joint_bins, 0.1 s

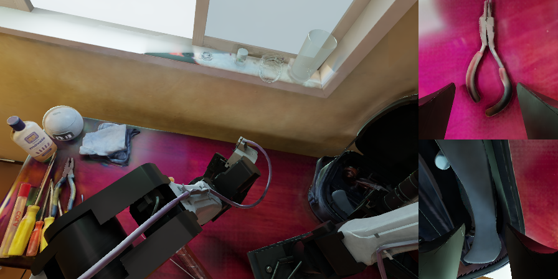R joints -77 106 50 -44 14 84, 44 -510 93, -28 11 -95, -32 93 20, 48. L joints -68 142 81 11 -15 -15, 235 -196 23, 48 -48 -74, -72 -69 -2, 76. Camera 57 5 686, 43 -26 -87, -28 -95 15

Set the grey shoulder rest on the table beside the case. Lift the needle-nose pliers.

128 129 128 128 128 128 137 128 128 128 128 128 128 221
